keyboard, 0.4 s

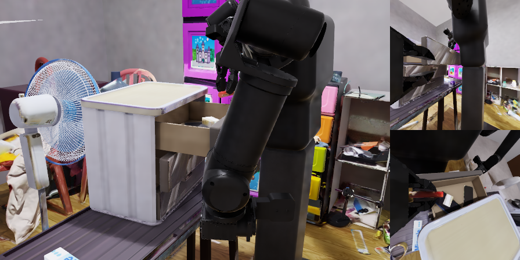R 105 188 1083, -12 85 -51, -76 25 60, 21. L 85 326 730, 11 1 99, 0 100 -1, 34. Camera 540, 0 29 96, 100 0 0

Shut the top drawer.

R> d29 f36 w65 i4 e8 j3 x21 L> a8 f1 w37 x1
